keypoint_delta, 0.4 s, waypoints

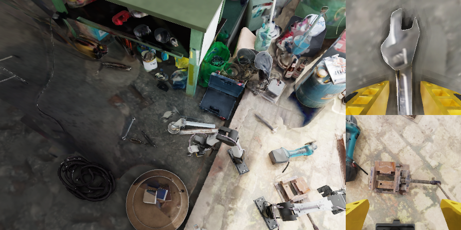R 921 1401 135, 41 90 17, 40 -1 -92, 94. L 198 1795 541, -29 95 -8, -24 0 97, 38. Camera 1775, 0 90 44, 100 0 0

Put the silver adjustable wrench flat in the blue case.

R500500500500499500500500500 L500500501509500464490500538
